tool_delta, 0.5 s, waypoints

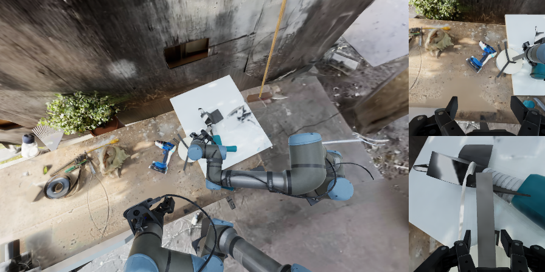R -34 1016 293, 8 86 50, 71 30 -63, 53. L -196 669 -72, -19 89 41, 90 -1 44, 88. Camera 1093, -1 96 29, 100 1 0

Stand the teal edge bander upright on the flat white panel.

R500500505500500500491
